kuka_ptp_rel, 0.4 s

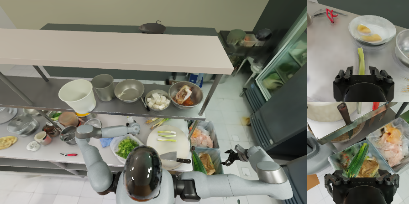R joints -72 -31 -20 87 61 18 -49, 269 -585 97, 20 32 -93, 84 -55 -1, 100. L joints -13 -47 77 -103 -128 -17 -74, 584 225 54, 62 30 -73, 46 -89 2, 48. Camera -116 -41 1249, 63 3 -77, 5 -100 0

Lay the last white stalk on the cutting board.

R: GRIP(101.1)
L: PTP_REL {A1 2.76, A2 -1.65, A3 0.51, A4 5.37, A5 0.74, A6 -0.34, A7 3.56}
L: GRIP(48.1)
